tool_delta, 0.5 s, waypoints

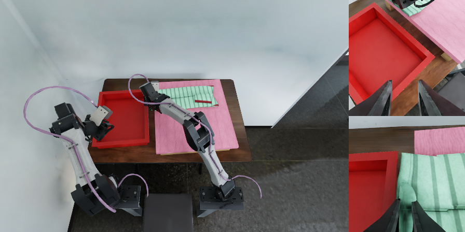R -106 872 670, -16 69 71, 99 12 11, 12. L -270 737 410, 44 72 54, 79 -1 -62, 30. Camera 1009, 2 85 53, 100 -2 0

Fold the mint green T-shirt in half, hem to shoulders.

R579529430539504543488 L500500500500500500500
